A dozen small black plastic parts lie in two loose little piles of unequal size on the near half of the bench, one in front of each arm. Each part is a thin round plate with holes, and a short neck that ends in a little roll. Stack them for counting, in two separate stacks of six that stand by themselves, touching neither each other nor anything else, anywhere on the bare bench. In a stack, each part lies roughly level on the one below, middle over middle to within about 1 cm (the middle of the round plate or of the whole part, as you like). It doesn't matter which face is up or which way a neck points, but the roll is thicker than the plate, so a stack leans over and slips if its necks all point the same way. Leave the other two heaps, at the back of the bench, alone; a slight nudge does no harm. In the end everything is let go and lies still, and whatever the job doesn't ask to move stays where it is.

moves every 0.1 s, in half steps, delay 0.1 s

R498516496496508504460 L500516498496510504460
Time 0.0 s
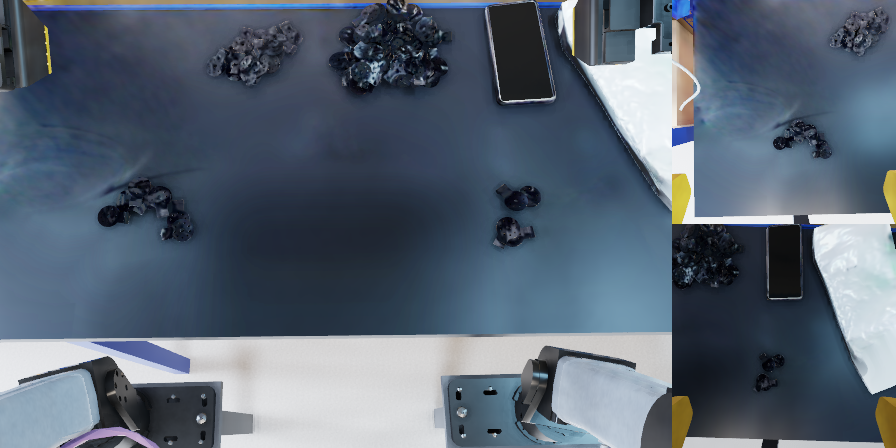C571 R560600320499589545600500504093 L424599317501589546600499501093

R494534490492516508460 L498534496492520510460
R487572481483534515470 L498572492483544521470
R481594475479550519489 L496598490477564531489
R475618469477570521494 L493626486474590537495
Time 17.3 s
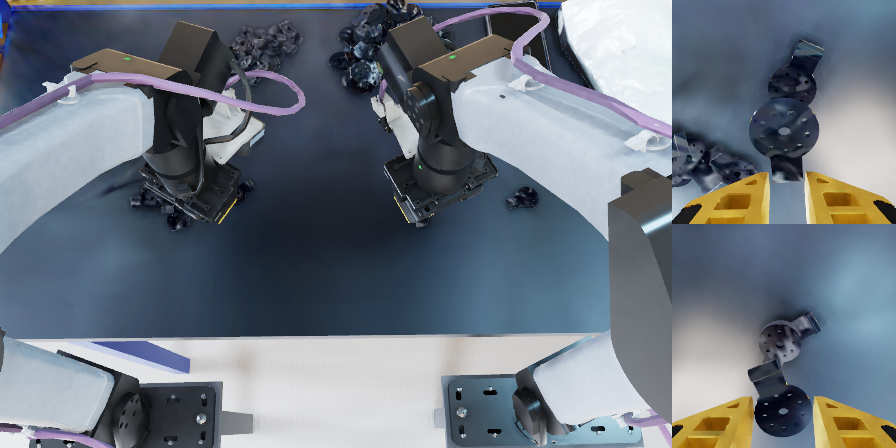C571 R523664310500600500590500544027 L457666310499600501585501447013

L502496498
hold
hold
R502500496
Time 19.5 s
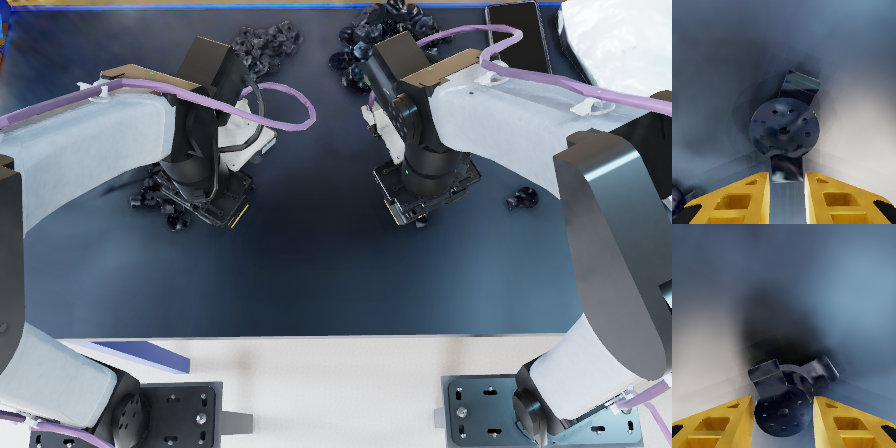C571 R521673311501600499589500545027 L459674311500600501584500446013

R500502504502500500514 L498504500500498502514
R502498502500500500510 L498498500500500502510
R504472500500502498505 L498472500500498502505
R506446500500504498500 L496446500
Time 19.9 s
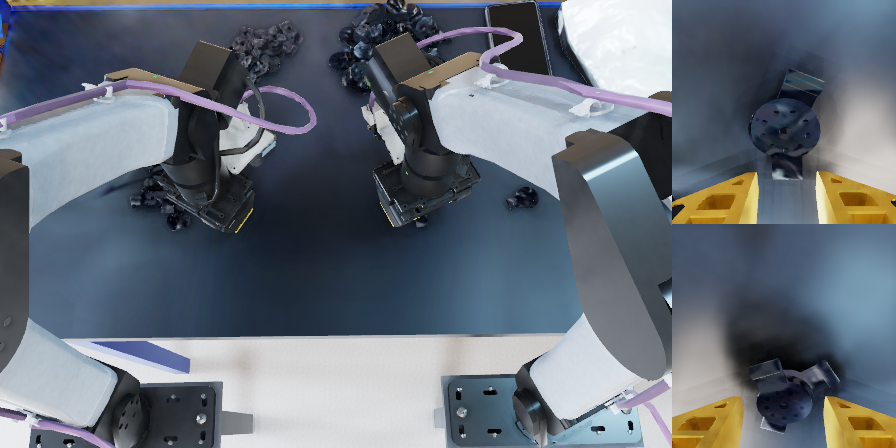C571 R520673312500600500590500544037 L459674311500600501585500447024

R534432502500536498500 L479428515500476502500
R558420509502568500500 L461416532502454500500
R589434512502604500506 L440432543502430500520
R607452509500626500506 L422452544500414502520
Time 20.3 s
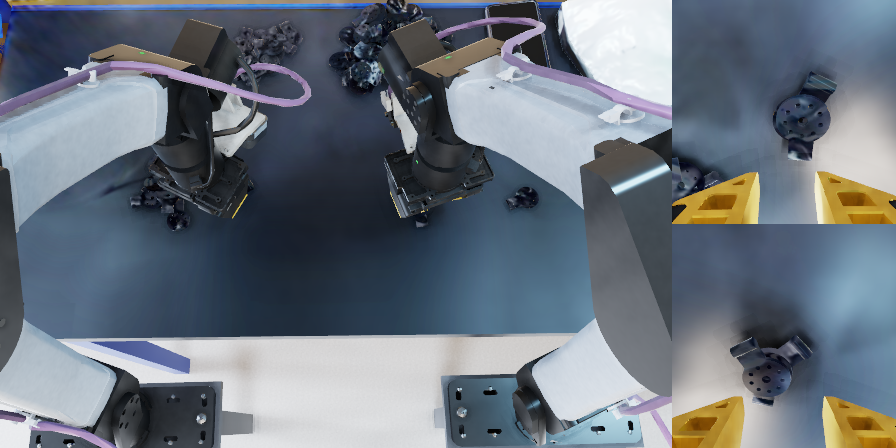C571 R527667313500600500598500520039 L455667316500600501593500462033

R610468507498636498500 L420470542496406502510
R608474501498640498500 L424480544496404500500
R602478497498636498500 L428488543494406500500
R596478496498632500500 L430488539494408500500
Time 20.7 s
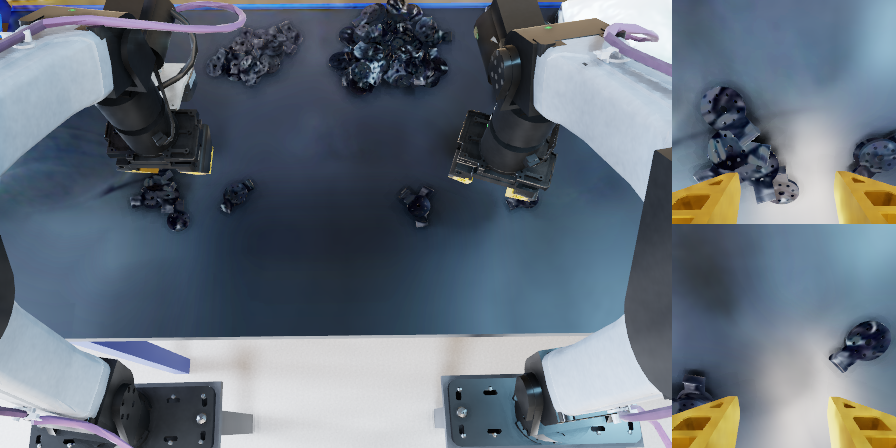C571 R545666316500600500587500451042 L443665324500600502600500509043

R572486493498604500500 L445494531496428500500
R552494492498578500500 L459502520496444500500
R526494491500546500500 L476502507496466500500
R512494491500526500500 L486496507498482502500
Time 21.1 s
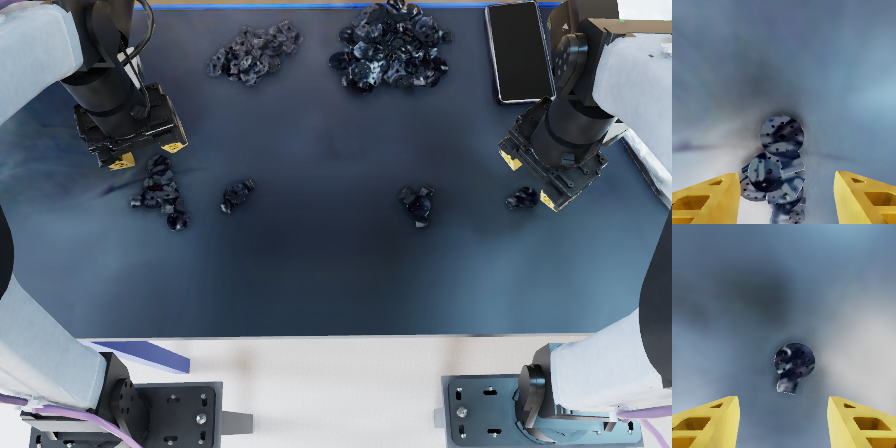C571 R554666317500600500557500418042 L437667327500600499592501539043

R508494492500514500500 L490490508500490502500
R506492496500508500500 L490488510502494502500
R506490496 L492488510
R506490496 L492488510
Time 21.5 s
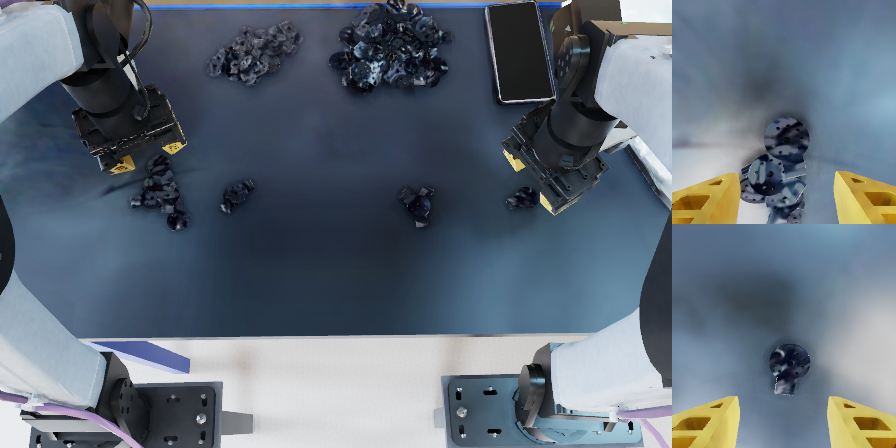C571 R554666316500600499553499415042 L437667327500600499591501542043

R504492496 L492488506
R502492496 L492494500
R502492496 L494498494
R500492496 L498498494
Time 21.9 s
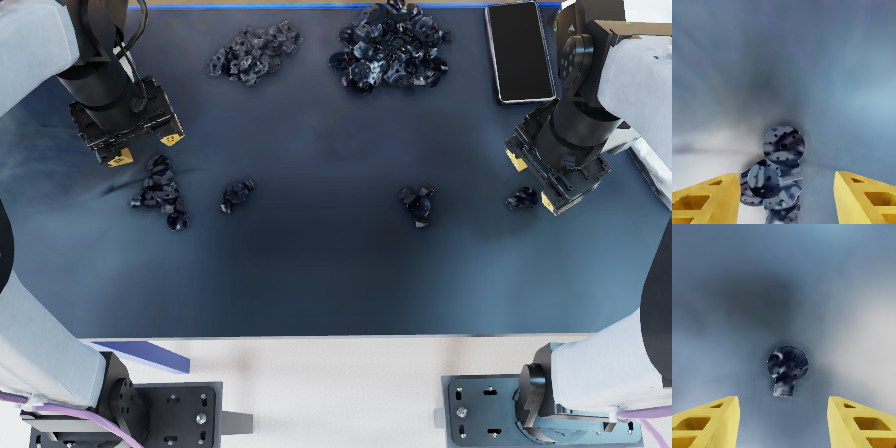C571 R555666316500600500552500414042 L436666329500600501590500543043

R500494496 L500498494
R500498496 L498500498
R500498496 L498500498
hold
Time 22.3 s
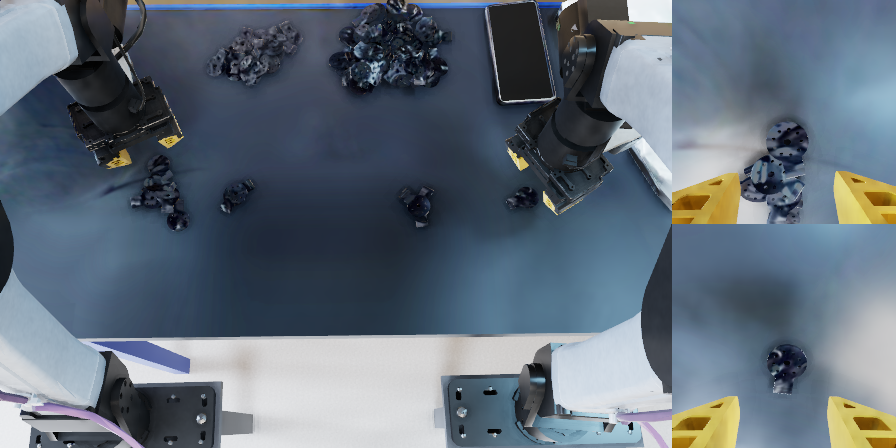C571 R555665316500600500552500414042 L436666328500600500590500543043

hold
hold
hold
hold
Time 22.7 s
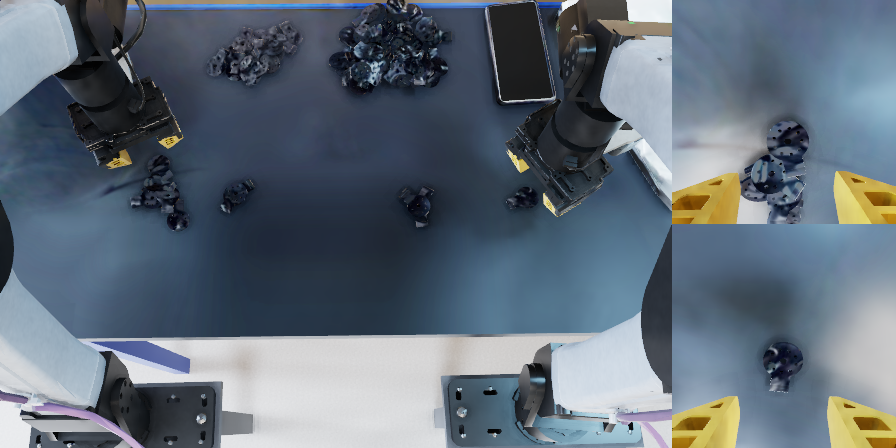C571 R555665315500600499552499414042 L436666328499600500590501543043

R500498504
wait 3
R498522502 L502520498500514500500
R496546500 L504540496500528498500
R496554500502502500500 L504546496500528498500
R496558498 L506548494500522498500
R496546502 L504534498502514498500
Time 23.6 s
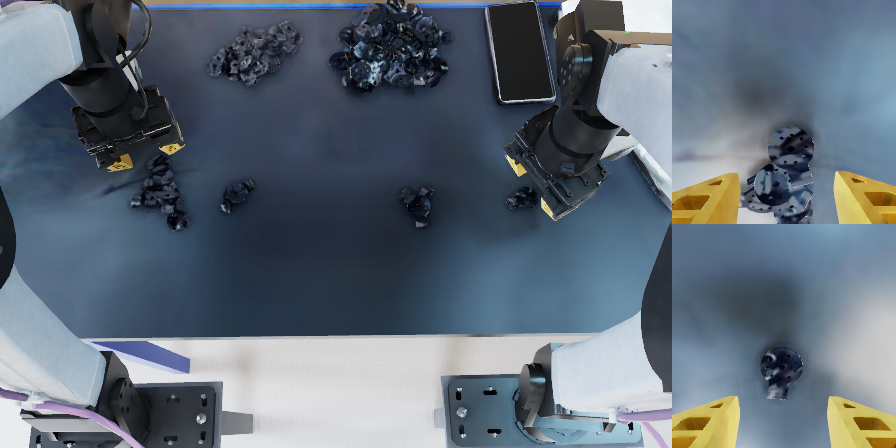C571 R555669315500600499551499414042 L436670327499600498594501535043

R496536506 L504522502504508500500
R496528504 L504516502504506500500
R496526500 L504514498
R498526496 L504514496
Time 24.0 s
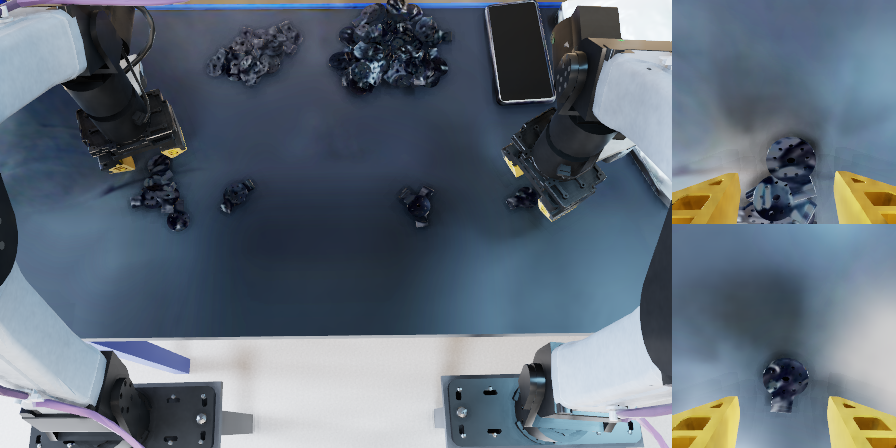C571 R555670316500600501551501414042 L436670328499600500594501533043

R498526496 L504514496
R498522496 L504512498
R498514498 L504506500
R498504502 L504514502
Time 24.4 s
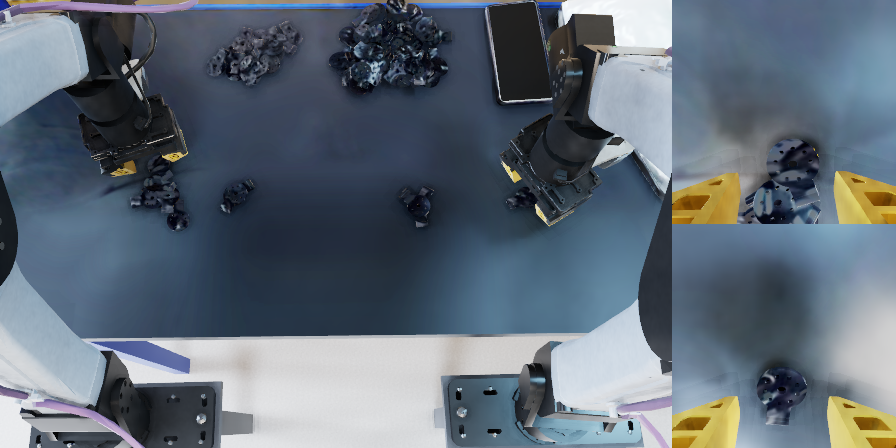C571 R555673315500600499551499414042 L436672328499600500595501532043

R500502500 L504522500
R500510498 L502524500
R500518498 L502520500
R500520498 L502514502
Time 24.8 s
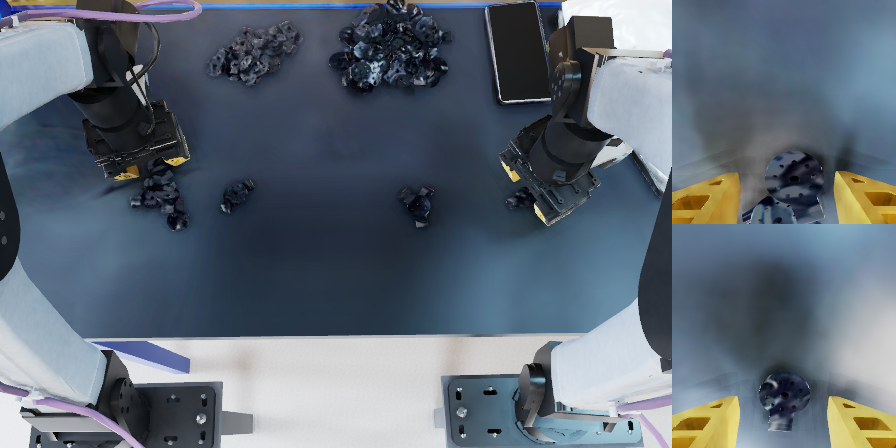C571 R555674315500600500550500414042 L436675327499600500595501532043

R500518500 L502514502
R500508502502500500482 L502510500500500498482
R500502500500500500482 L502508500500500498482
R500502498500500500487 L502508498498500500487
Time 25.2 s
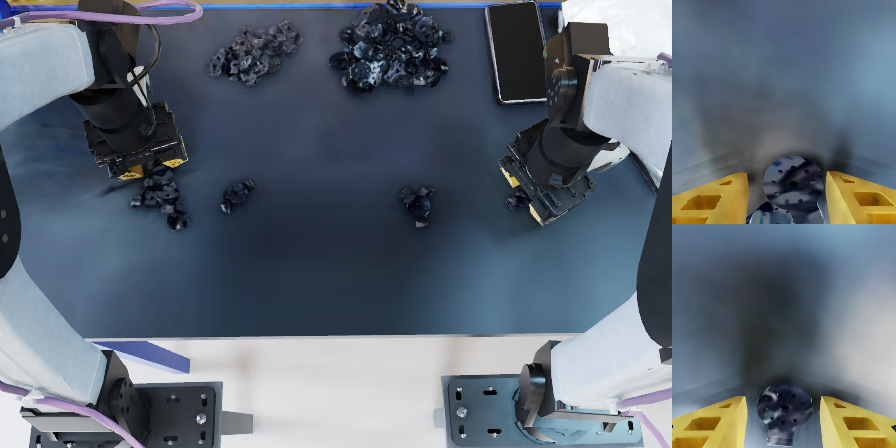C571 R555676315500600500550500413027 L436675328499600500595501532028

R500502498498498500494 L504508498498500498494
R500502498500498500495 L504508498498500498494
R500502498500500500495 L502508496498500500494
R500502498500500500505 L504508498498500500504
R498472498498498500500 L504478496
R496442496 L504448496
R460418494500486500500 L531424487500496500500
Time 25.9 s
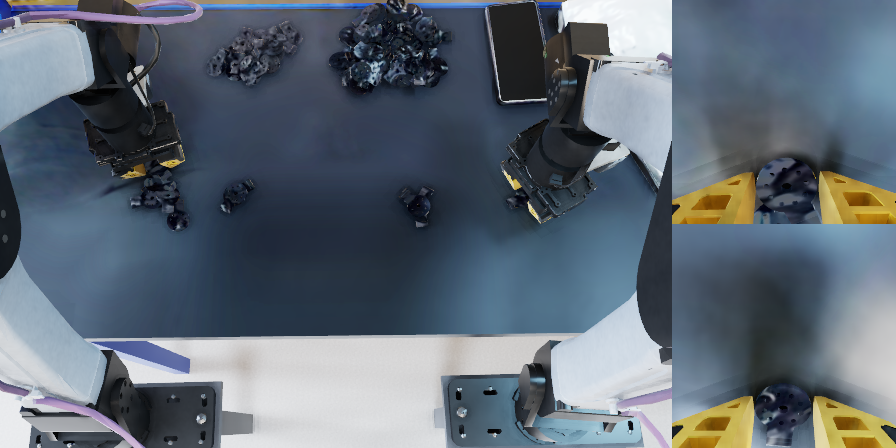C571 R555675315500600499550499413027 L436675327499600499595501532028

R424396496502474500500 L557400477500494500500
R385412489502462500500 L589408466504490500500
R371442480500460498500 L602424459504484500500
R375468472496462498500 L600448453502480500500
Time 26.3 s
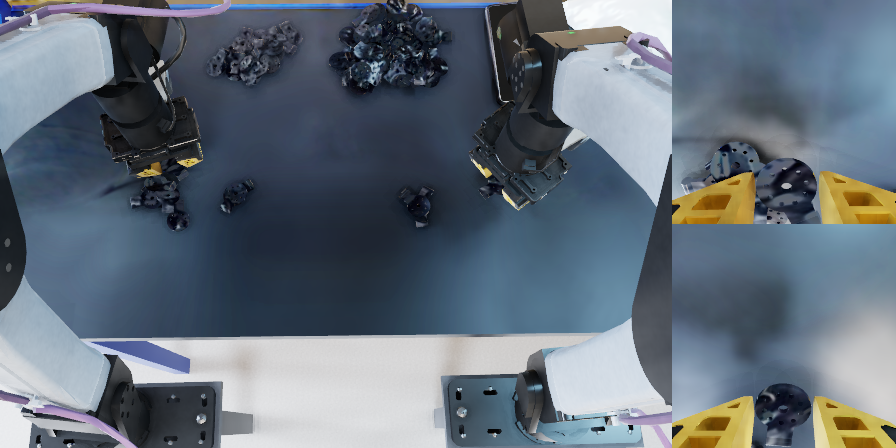C571 R538665315500600501567501426027 L448667324499600500596501529028

R381474475496466498500 L592466448500476500500
R413480490498476498500 L564480453498476500500
R440490495498484498500 L542486464500478500500
R474492495498494498500 L519480479502480498500
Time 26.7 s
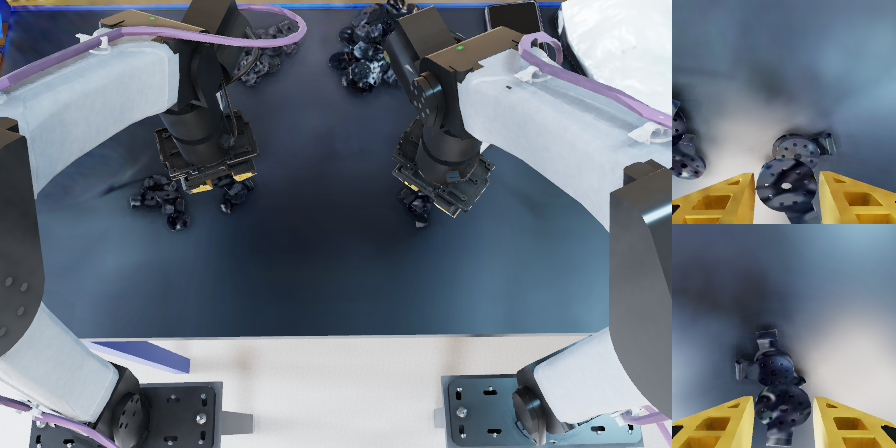C571 R521665311500600500580500440027 L462667318499600498594502533028

R488488501 L508476490504484498500
R494484504 L502474498506488498500
R494484506 L504472498506492498500
R494484504 L504472498506494498500
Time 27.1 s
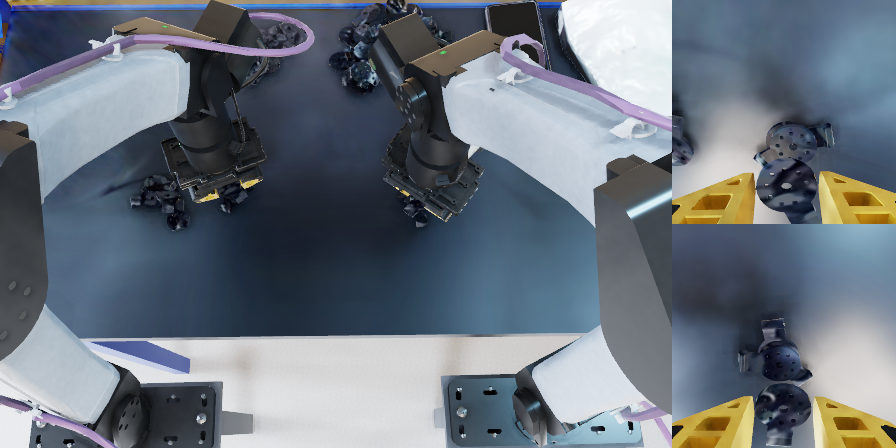C571 R521665311500600499580500440027 L462668317498600497593503537028

R494484504 L504472498506494498500
R496486504 L502476498506496498500
R500490500 L502484496
R502494496 L500494492
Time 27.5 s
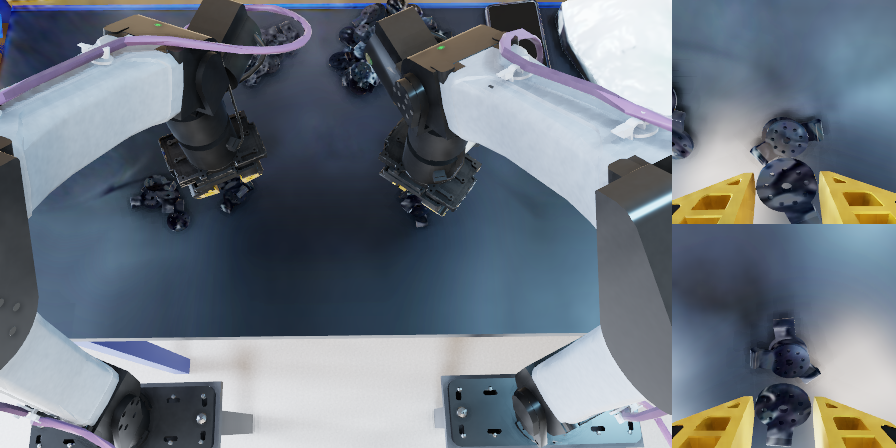C571 R520664312500600501580501440027 L462665318500600501592500540028

R504498496 L498500492
L498502494
L498500496
hold
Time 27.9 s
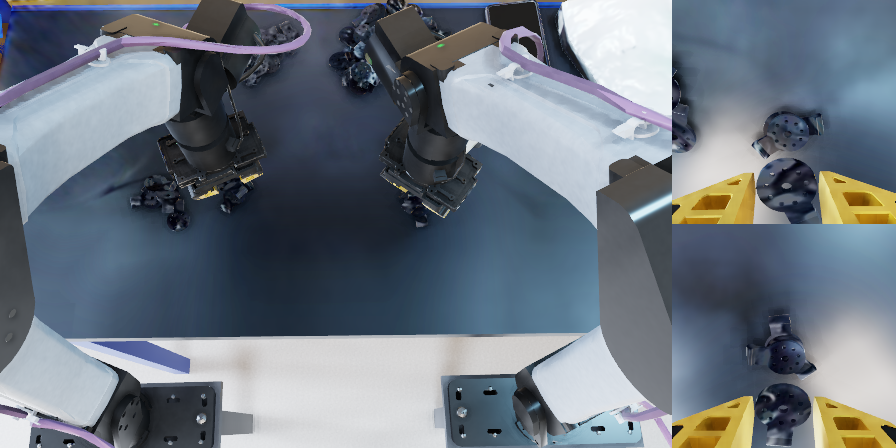C571 R520663312500600500580500440027 L462664317499600500592500540028

hold
hold
hold
R504524506 L500526504
R508548508 L498550508
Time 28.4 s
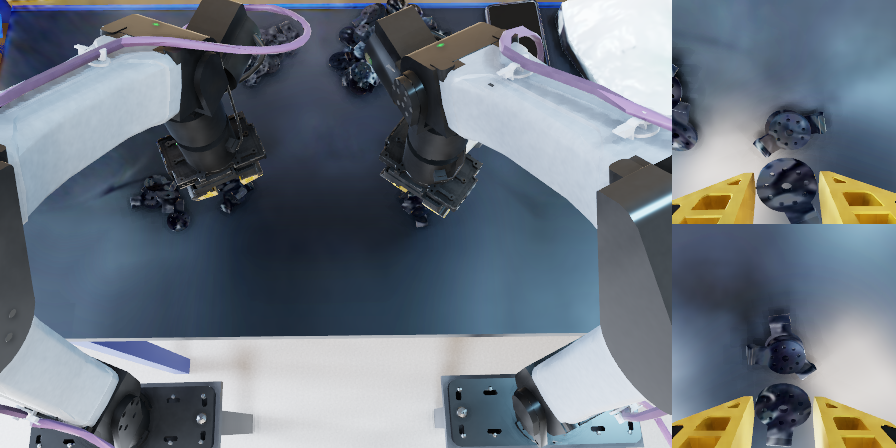C571 R520663312500600500580500440027 L462664316499600500592501540028

R508558508 L500558510
R506560506 L503556518
R506542506 L505540522
R504526508 L505526522
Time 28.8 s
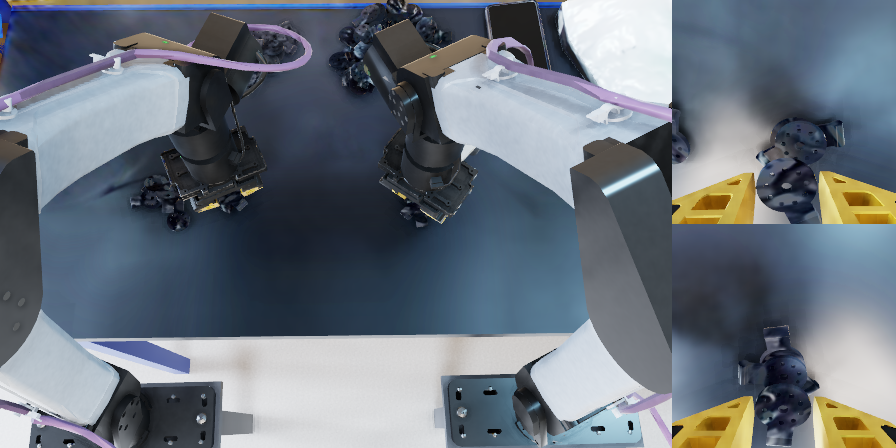C571 R520669312501600498580498440027 L462670315499600498592502540028

R506520506 L505518518
R508520502 L505518514
R510518500 L502516510
R510518498 L500510506
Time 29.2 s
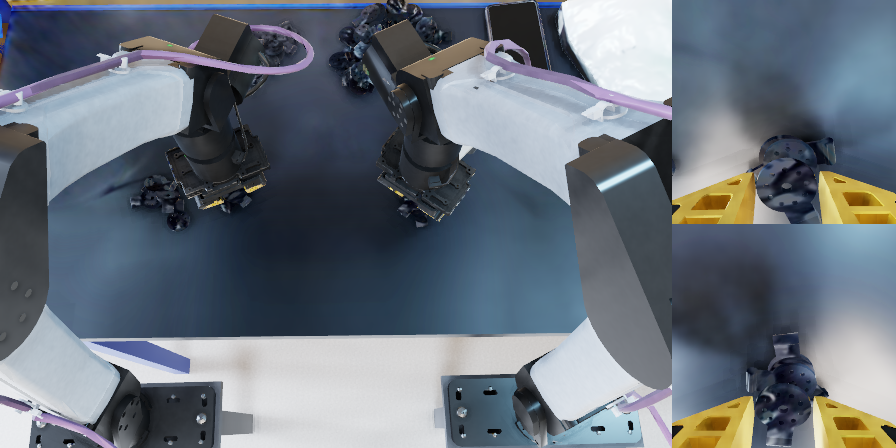C571 R519670313500600500580500440027 L462672317499600500592501540027

R508514500 L500504502
R504510502
R502504504500498500514 L500498498498500500514
R502500500500500498510 L498498498498500500510
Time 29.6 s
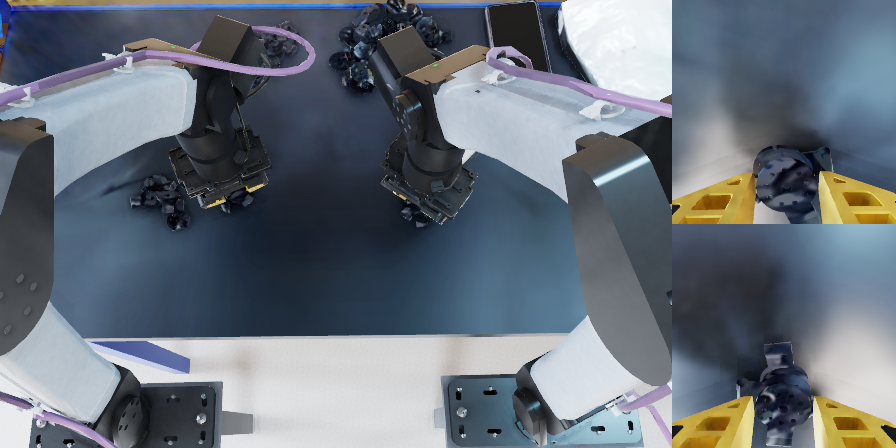C571 R520672312500600500580500440031 L463673317499600500592500540032

R504472500500498498505 L498470498498500500505
R504444500 L498444498
R540420496500484498500 L484434491
R576398496502470500500 L473430487502496498500
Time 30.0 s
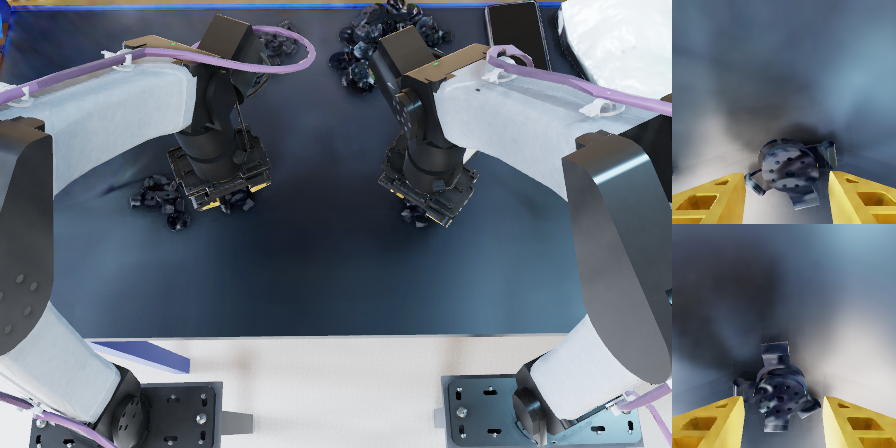C571 R521669312501600499581499442037 L462671317499600498592502539038

R616412491502454500508 L457442476502494498506
R635438482500440498508 L447458470502492498506
R641438475496428496505 L442476459498494500500
R641428467494420496500 L442486453496494500500
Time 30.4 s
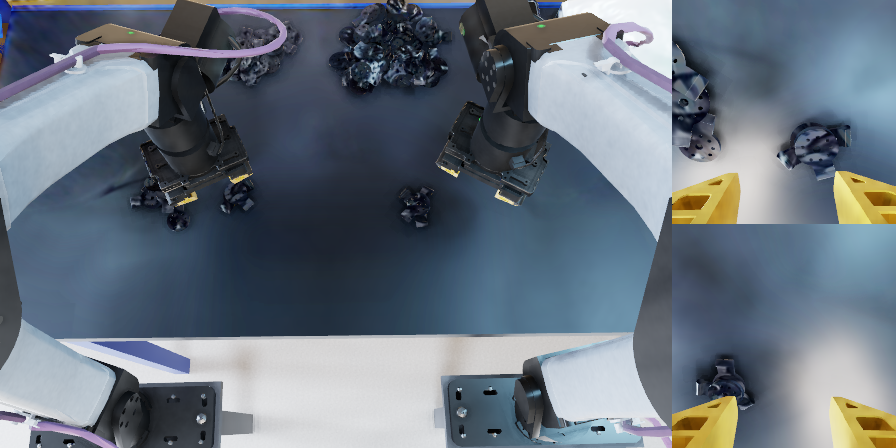C571 R543659314500600502590501456044 L455665315499600501590500543043

R631412466494418496500 L446484458
R621396474498418498500 L450482464500496498500
R587408482500430500500 L463490472
R557426477498442500500 L475498477500498498500
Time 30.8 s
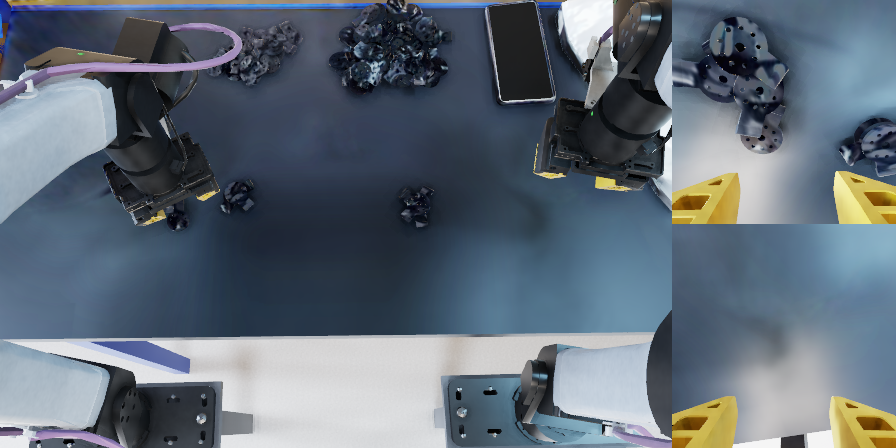C571 R566649312500600501599500485044 L446666310499600499589501546043

R521452477496458500500 L487498485
R501464480498472500500 L496492494
R495470486500484500500 L498488502
R496472492502492500500 L500488502506498498500
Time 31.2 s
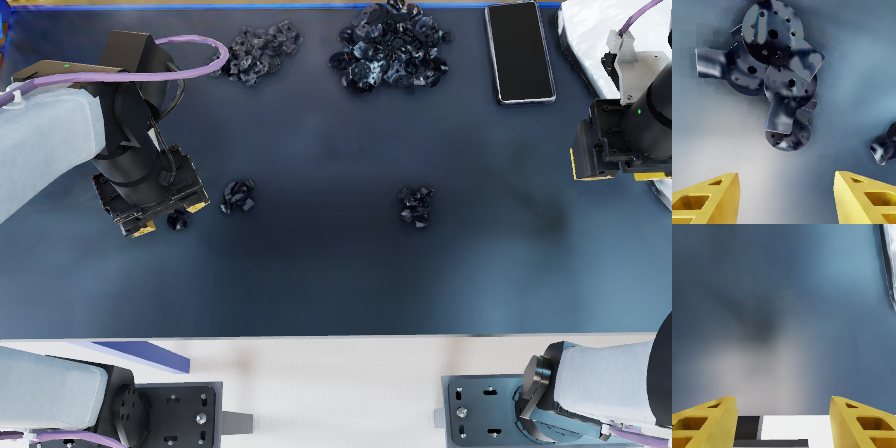C571 R569646310500600499600500502044 L445667307499600497589502546043

R498472494 L500488502506498498500
R498472494 L500488502506498498500
R498474496 L500488504506498498500
R498480498 L498492502
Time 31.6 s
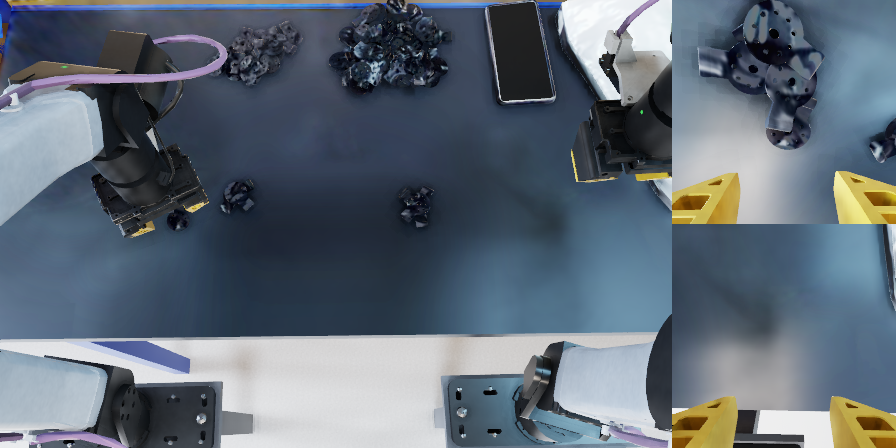C571 R568645310500600499600500504044 L445666307499600498589502546043

R498490498
hold
hold
hold
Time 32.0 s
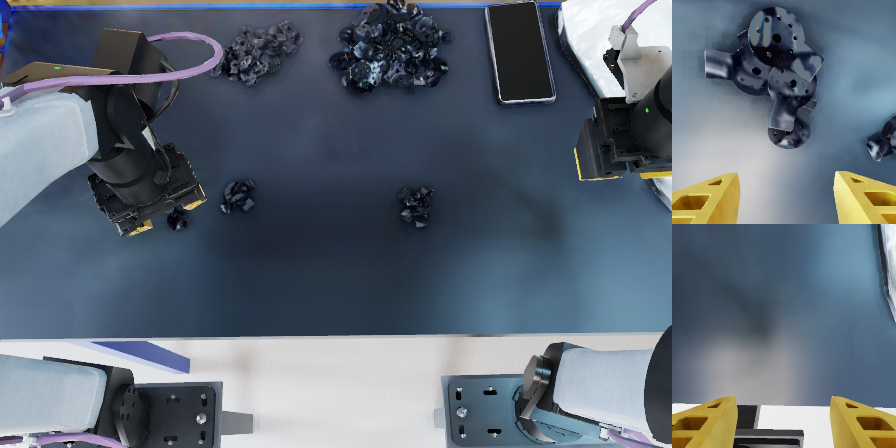C571 R568643309500600500600500504044 L445665308499600500589501546043

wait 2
L485502525496478502500
L468504550492456506500
L455504572488436509500
L454506578486426511500
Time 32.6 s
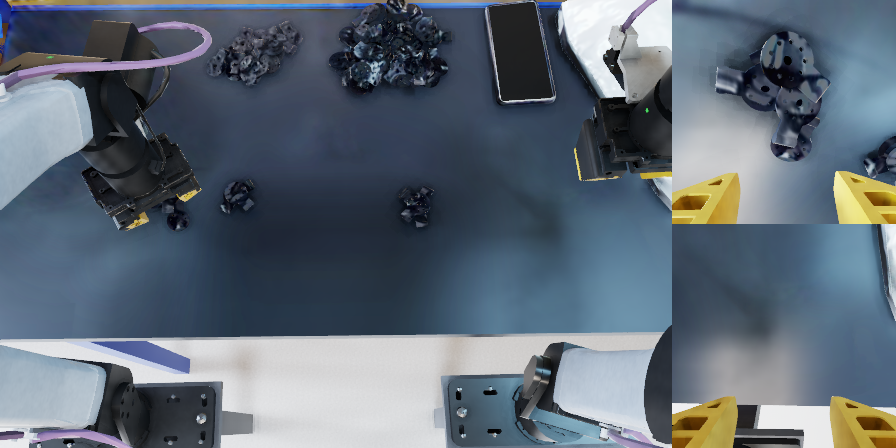C571 R568643309500600500600500504044 L442666312500600499583501556043

L464522548486422511500
L475536519487420513500
L486542499488436511500
L490538500492450510500
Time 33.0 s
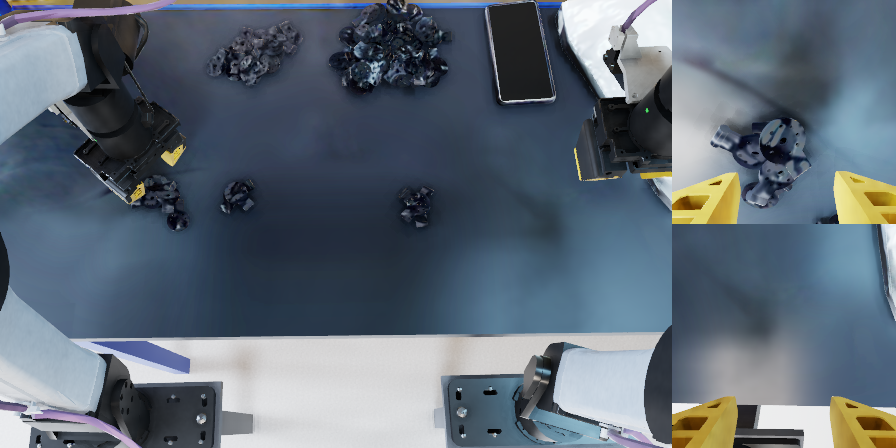C571 R568643309500600500600500504044 L438668320499600495559505581043

L490528502496468510500
L490524498494480508500
L490522494492488508500
L490520494492492508500
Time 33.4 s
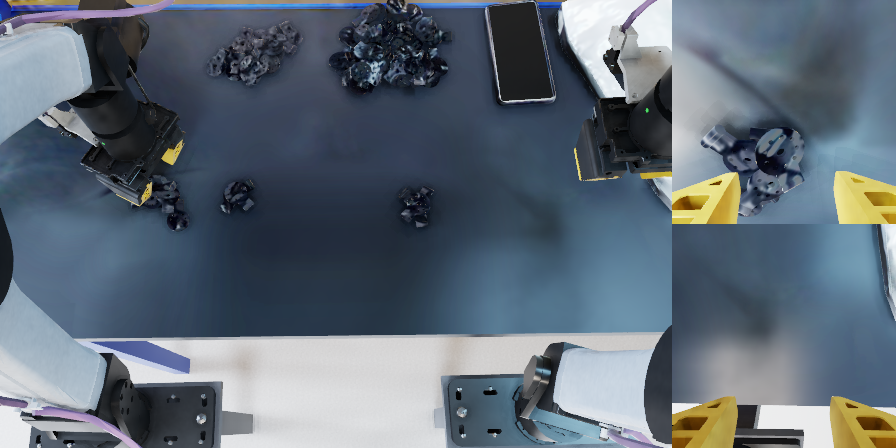C571 R568643309500600500600500504044 L438670321499600495546505589043

L490520494492494508500
L490518494492494508500
L492516494494496506500
L494508498
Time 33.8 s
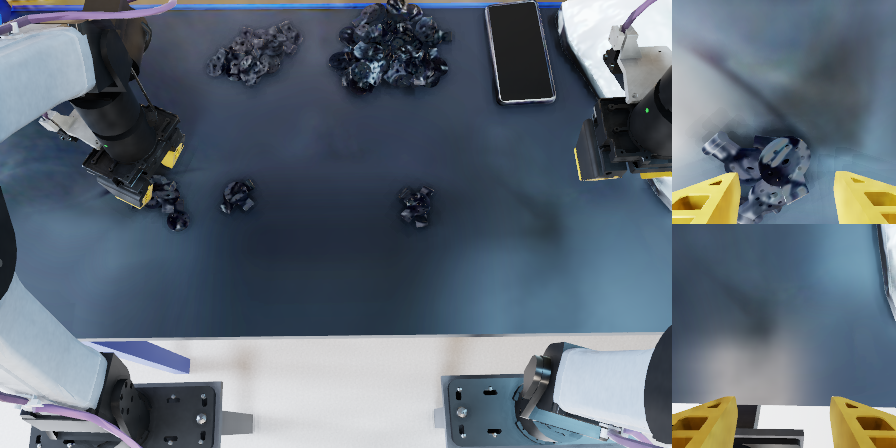C571 R568643309500600500600500504044 L437672320497600492543509590043

L496512500
L498522500
L500524498
L502522498
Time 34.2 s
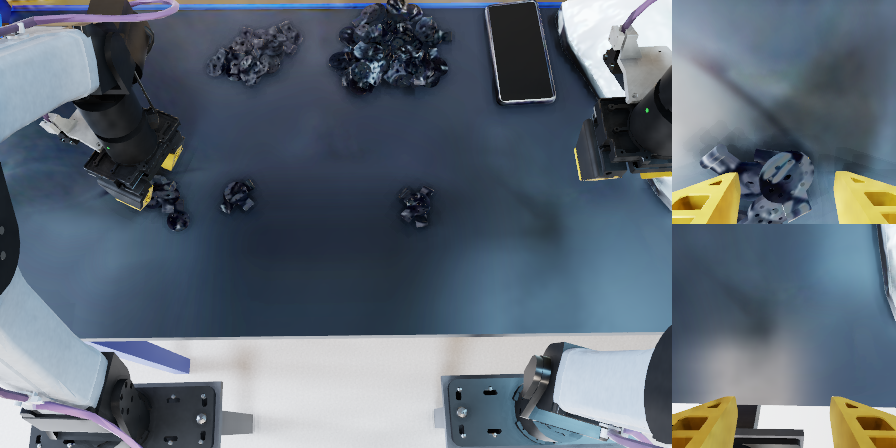C571 R568643309500600500600500504044 L436674320496600492543509590043

L502512500500500500482
L502512500500500500482
L504510502502500498487
L508512510504502496495
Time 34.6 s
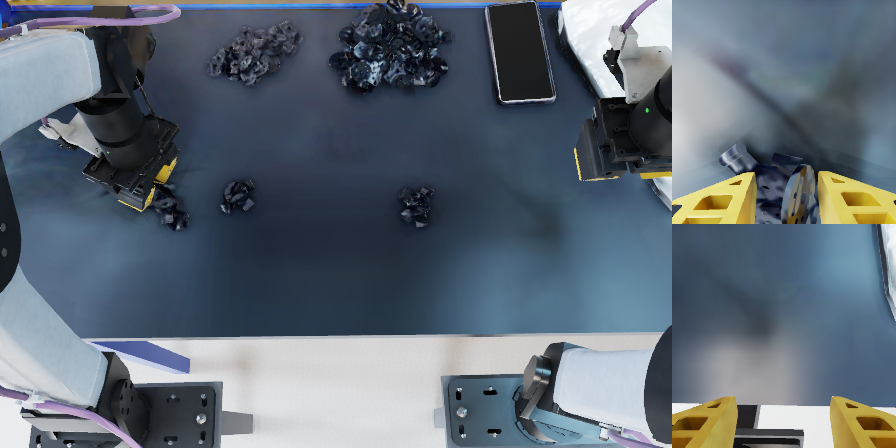C571 R568643309500600500600500504044 L435674319494599489542513590026

L508512510504502496500
L508512510504502496500
L508512510504502496500
L508512510504502496500
L508482510504504496500
L508450510504506494500
L519426511504540492500
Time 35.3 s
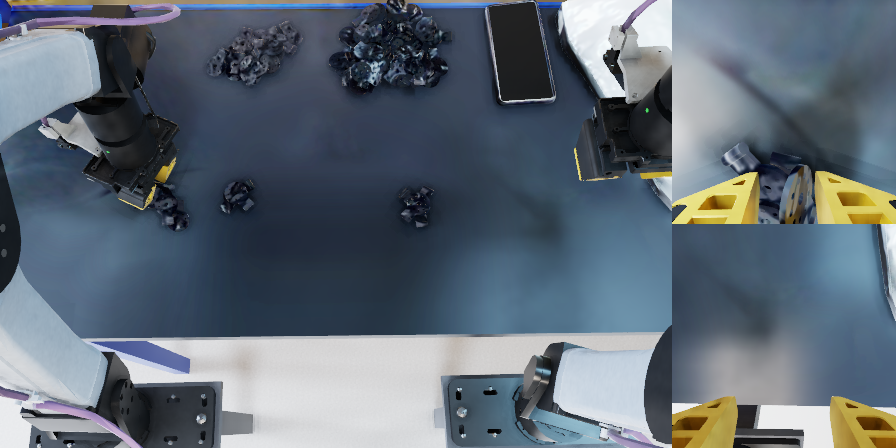C571 R568643309500600500600500504044 L435674319494599489542512590022

L528404507503574488500
L542416498501612486500
L550438490499638484500
L555462483495654484500
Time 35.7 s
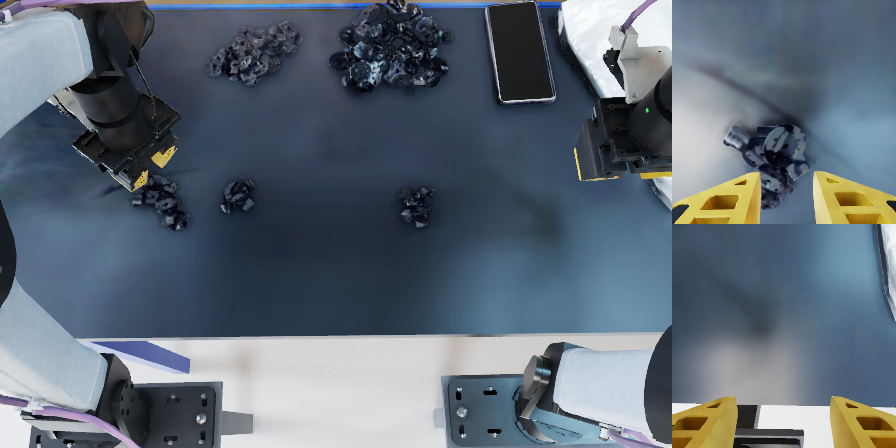C571 R568643309500600500600500504044 L439665321494600493574509567022

L553472486495660482500
L553474488497662482500
L555474487499664482500
L557474487499666482500
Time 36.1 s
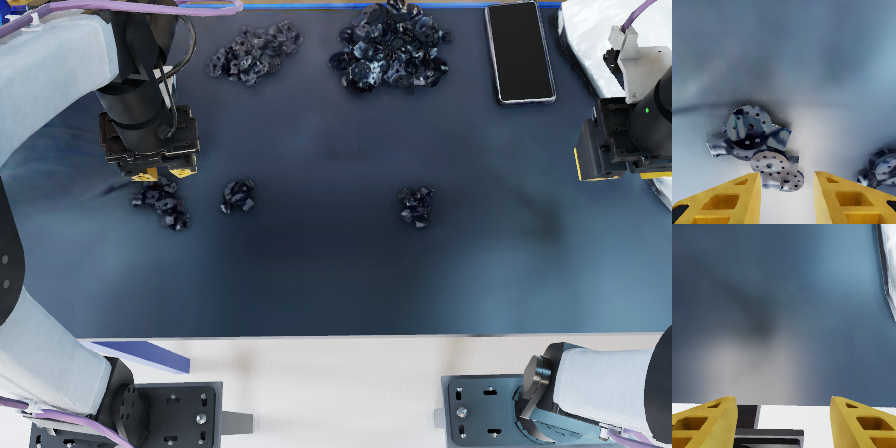C571 R568643309500600500600500504044 L445665320493600494600507499022

L557476487499668482500
L555478487499668482500
L555480487501668482500
L557480487501668482500
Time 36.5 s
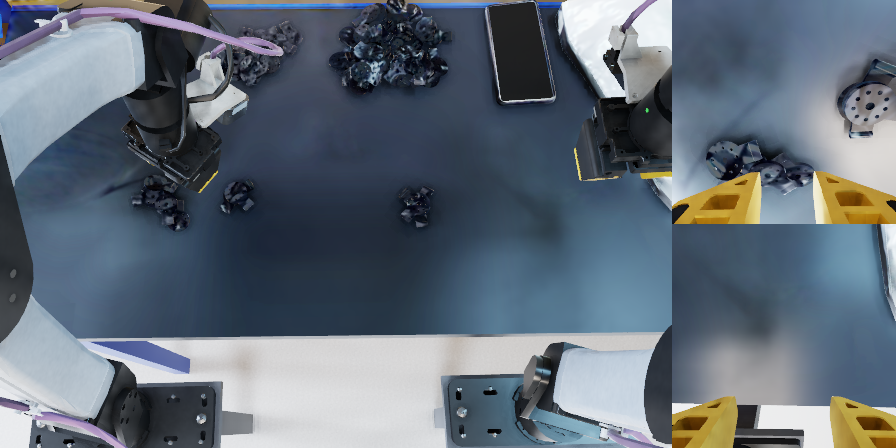C571 R568643309500600500600500504044 L451664319493600495570501429022

L560480491503668482500
L560480495503662482500
L558480495503654484500
L550486496505624484500
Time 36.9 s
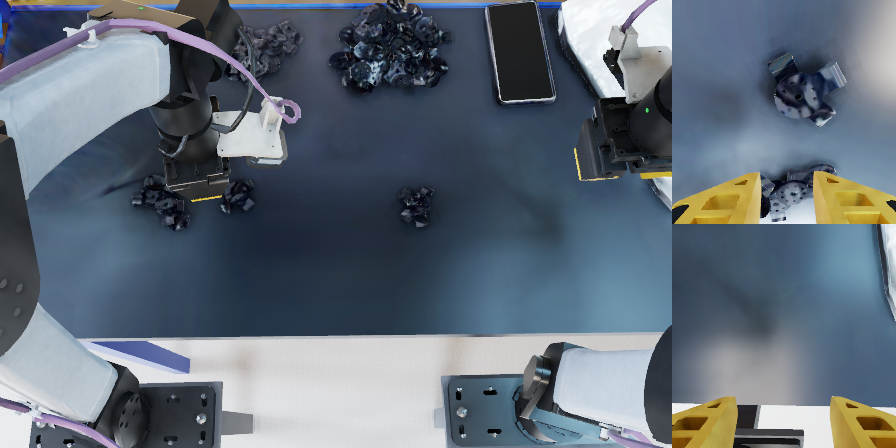C571 R568643309500600500600500504044 L457664317494600497503497400022

L542492496505596484500
L532492497503562486500
L528486499503540486500
L526484499503526486500
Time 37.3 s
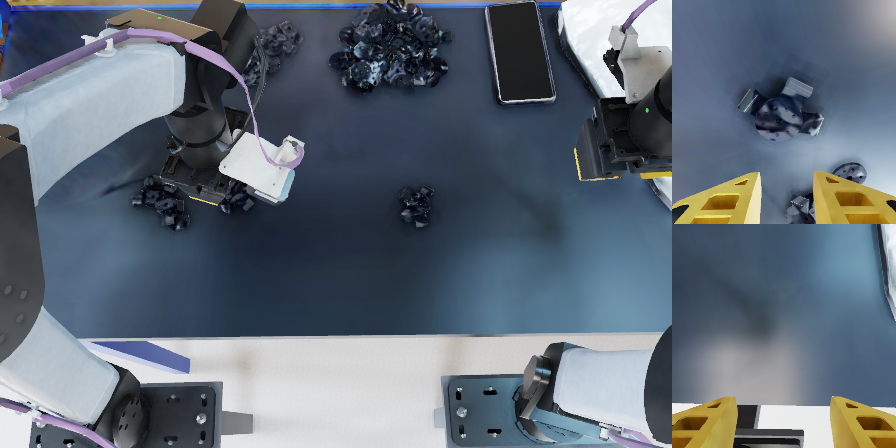C571 R568643309500600500600500504044 L459665317494600498469496405022

L526484497503518488500
L524484497503514488500
L524484495503512488500
L520484495503508488500
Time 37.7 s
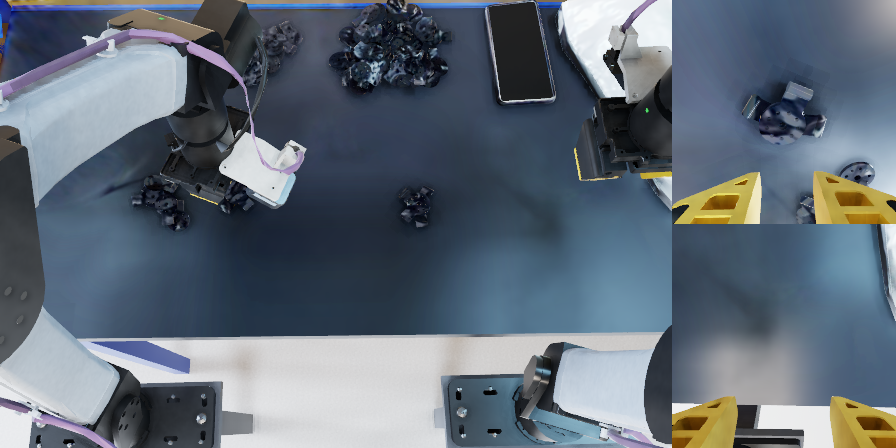C571 R568643309500600500600500504044 L461665317496600499463497407022

L514488497502506492500
L508494498
hold
hold
